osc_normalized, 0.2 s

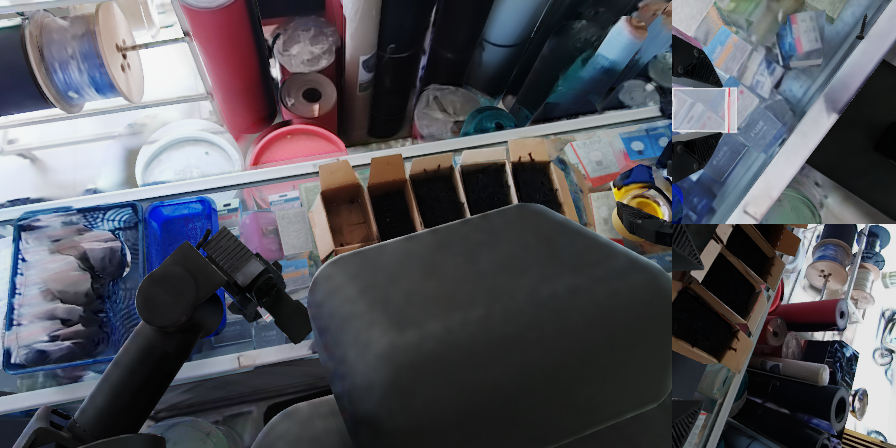R 267 -447 242, 75 29 -60, 38 -92 3, 103. L 272 149 24, -1 0 -100, -54 84 0, 40. Camera 62 67 902, 35 -8 -93, -23 -97 0

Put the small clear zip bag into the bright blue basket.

[0.000, 0.000, 0.000, 0.000, 0.000, 0.000, -1.00, -0.002, -0.007, 0.069, -0.014, 0.026, 0.002, 1.00]
